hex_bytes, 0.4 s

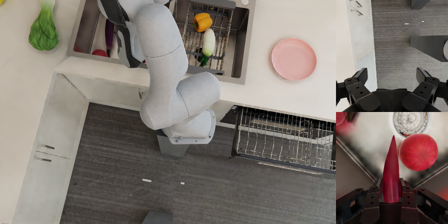R -135 1386 580, 5 100 -4, 75 0 67, 28. L -380 964 -183, 0 100 1, 98 1 -20, 85. Camera 1498, 0 98 22, 100 0 0

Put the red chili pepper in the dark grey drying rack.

7998CB5018297A4878FFF800800800800800800005
